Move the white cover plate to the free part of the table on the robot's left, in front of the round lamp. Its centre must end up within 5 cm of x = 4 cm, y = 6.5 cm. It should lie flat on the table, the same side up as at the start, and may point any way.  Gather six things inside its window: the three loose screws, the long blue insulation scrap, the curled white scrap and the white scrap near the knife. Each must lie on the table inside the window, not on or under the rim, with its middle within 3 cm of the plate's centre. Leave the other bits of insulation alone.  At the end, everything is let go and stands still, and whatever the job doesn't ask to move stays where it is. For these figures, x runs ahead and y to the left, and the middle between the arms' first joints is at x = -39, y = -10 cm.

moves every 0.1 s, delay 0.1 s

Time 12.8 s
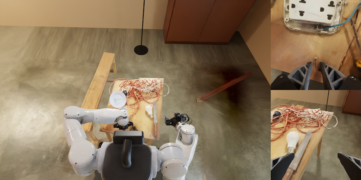C557 R580768364479560577596499527083e567756247 L491807348500600500599500516015e421714336

L499504501
L499505500
L500505500
L500504500
L500500500
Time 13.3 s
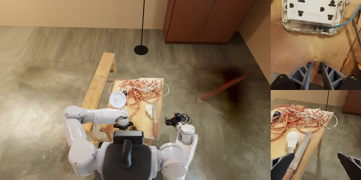C557 R580768364479560577596499527083e567756247 L492808348500600500599500516014e421714336

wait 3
L500502500
L500503500
L500502500500500501486
L499501500500500500486
L498501500500500501495
L497501500
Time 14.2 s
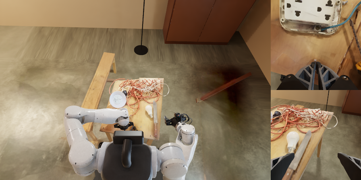C557 R580768364479560577596499527083e567756247 L492808349500600500599500516001e422714336

L498501500
L498501500
L498501500
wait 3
L499493500
L499484500
L497476506500507499500
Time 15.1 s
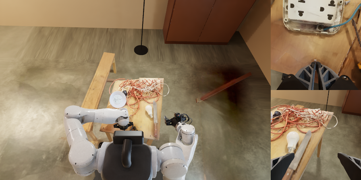C557 R580768364479560577596499527083e567756247 L491806348499600500599501516001e421712336

L493473512500514499500
L485478521500525500500
L482484526501533499500
L478491530501534500500
L477493529500535500500
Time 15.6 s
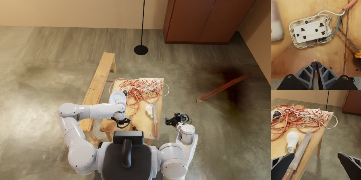C557 R580768364479560577596499527083e567756247 L484797358500600500595500468001e417704336

L477495530500535500500
L476497529500534500500
L477499529500534500500
L474500529500534501500
L472500532501540502500e518455511
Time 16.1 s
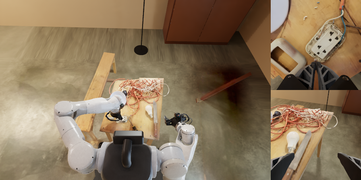C557 R580768364479560577596499527083e567756247 L475796371502600500562499421001e416695336

L466502535500545502500e521458511
L462505535499547503500e524465511
L458508534499547505500e523476510
L464508526498535505500e517489507
L478507517499517503500
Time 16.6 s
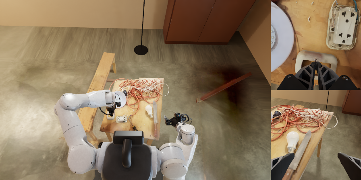C557 R580768364479560577596499527083e567756247 L463800386500600500504500400001e423684340

L495504507500506501500
L499502501
hold
hold
L502506499
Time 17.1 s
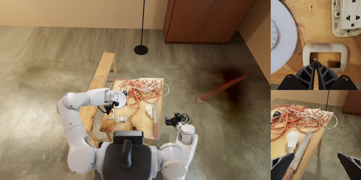C557 R580768364479560577596499527083e567756247 L461801387500600500498500400001e425684341

L503513498
L503515498
L503514500
L502510501
L502506500
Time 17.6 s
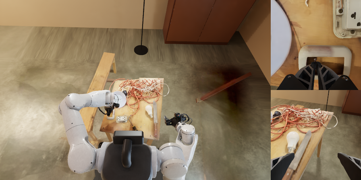C557 R580768364479560577596499527083e567756247 L461807386499600499498499400001e427687342

L502502501501500499514
L502501501500500499508
L502500500500500499505
hold
hold
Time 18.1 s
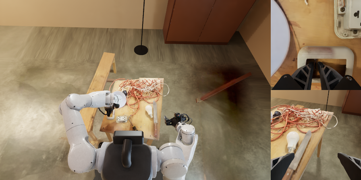C557 R580768364479560577596499527083e567756247 L462808387500600500498500400008e427688342

hold
L501491501
L500482501
L508475499500508500508
L517475495500516500508
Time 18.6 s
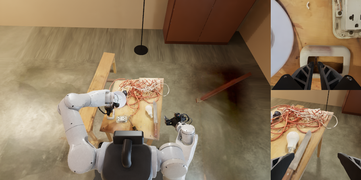C557 R580768364479560577596499527083e567756247 L463802387500600500495500400011e427685342

L528481491500527500505
L534487489500534500500
L537492487500536501494e517494505
L536494488500536501494e516498505
L538498487499536500500
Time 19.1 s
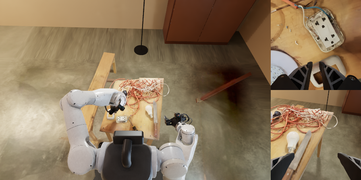C557 R580768364479560577596499527083e567756247 L479795382500600501440500420010e434678343

L538500488499536500500
L537503489500536500500
L537505489500535500500
L535509489500533500500e522511506
L534512490500530500500e521516505
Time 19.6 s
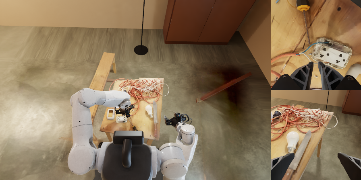C557 R580768364479560577596499527083e567756247 L498797376500600500404500472010e446679346

L524513493500520500500
L516512496500512500500
L505507499500505500500
L501503499
hold
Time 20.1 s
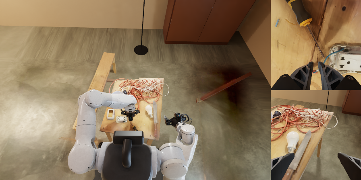C557 R580768364479560577596499527083e567756247 L506802373500600500400500493010e452684347

hold
L499506499
L498512498
L498515497
L499514497
L500510499
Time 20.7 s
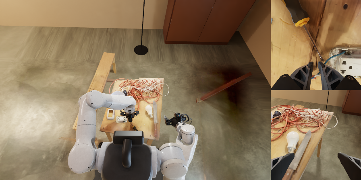C557 R580768364479560577596499527083e567756247 L505807372500600500400500493010e453686347

L500508499
L501504500
L501503500
L501501500500500500490
L500500499500500500490
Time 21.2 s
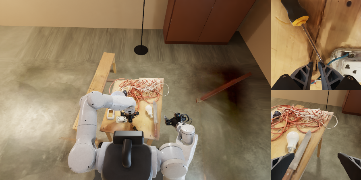C557 R580768364479560577596499527083e567756247 L505808373500600500400500493002e453687348

hold
hold
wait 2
L500491500
L500482500
L494475502500493500500
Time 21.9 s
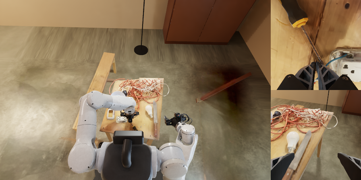C557 R580768364479560577596499527083e567756247 L504805372500600500400500492001e451685347

L487474501500485500500
L475479504500475500500
L469485504500468500500
L464491504500465500500e460503492
L465493503500465500500e460508491
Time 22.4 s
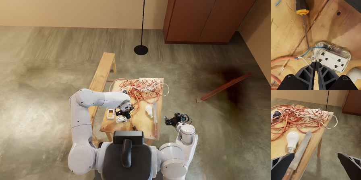C557 R580768364479560577596499527083e567756247 L491796375500600501415500448001e439680345

L465498502499464499500
L466499502500465499500
L465502504500464500500
L465504503499465500500
L466508504500467500500e471520486
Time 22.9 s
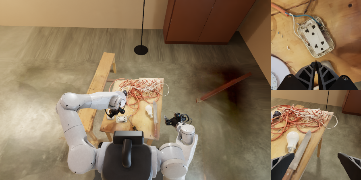C557 R580768364479560577596499527083e567756247 L472796377500600500465500406001e422685339

L467510505500469500500e473522485
L478511502500479499500
L486509503500488499500
L495505501500494500500
L498501502
